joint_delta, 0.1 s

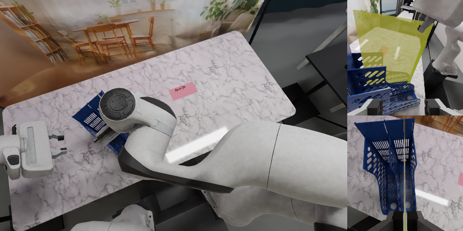R joints 47 -30 -5 -146 -8 131 71, 327 64 385, 23 12 -97, 38 -93 -3, 4. L joints -25 -32 53 -141 -22 98 148, 347 293 368, -4 -78 -62, -97 -12 22, 44. Camera 81 -16 986, 33 -14 -93, -38 -92 0

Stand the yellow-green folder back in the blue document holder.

R498499503499498502504496 L499498502501499498503501
